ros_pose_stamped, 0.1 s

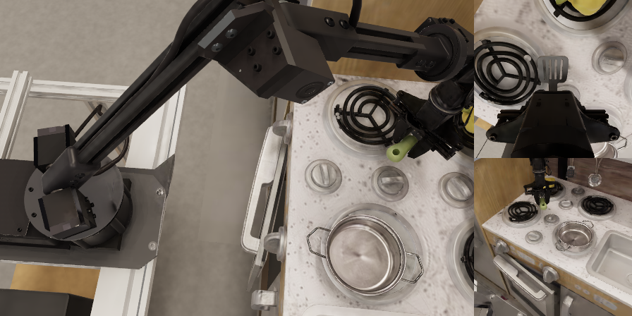R 393 128 60, -5 -8 -99, 65 -76 3, 18. Camera 177 -125 567, -2 39 -92, 100 6 0
pose: {position: {x: 0.3929, y: 0.1276, z: 0.0600}, orientation: {x: 0.937, y: 0.347, z: -0.040, w: 0.031}}
gripper: {position: 0.0181}

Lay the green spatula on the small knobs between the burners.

pose: {position: {x: 0.4034, y: 0.1035, z: 0.0619}, orientation: {x: 0.908, y: 0.415, z: -0.046, w: 0.035}}
gripper: {position: 0.0000}
